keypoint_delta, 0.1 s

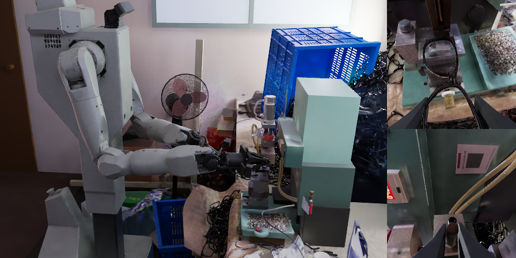R 264 641 1401, 98 11 18, -12 99 0, 13. L 157 732 1504, 80 56 -22, -27 1 -96, 50. Camera 927, 0 34 94, 100 0 0

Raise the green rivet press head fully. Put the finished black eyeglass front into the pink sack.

R501454500497489502504463502 L500501502507499520495500480
